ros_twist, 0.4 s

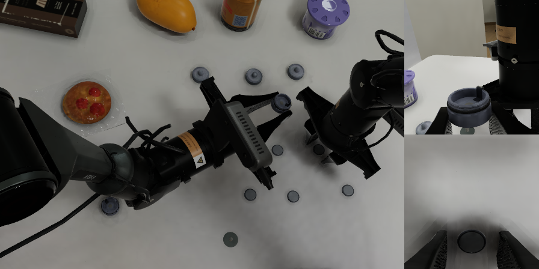R 277 -281 12, 0 1 -100, -81 -58 0, 34. L 294 -178 122, 52 -85 -6, -86 -51 -6, 26. Camera 3 -6 708, 39 -10 -92, -1 -99 10

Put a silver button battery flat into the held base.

right_twist: {linear: {x: -0.001, y: 0.001, z: 0.001}, angular: {x: -0.02, y: 0.00, z: 0.00}}
right_gripper: {position: 0.006}
left_twist: {linear: {x: 0.000, y: 0.000, z: 0.000}, angular: {x: 0.00, y: 0.00, z: 0.00}}
left_gripper: {position: 0.005}
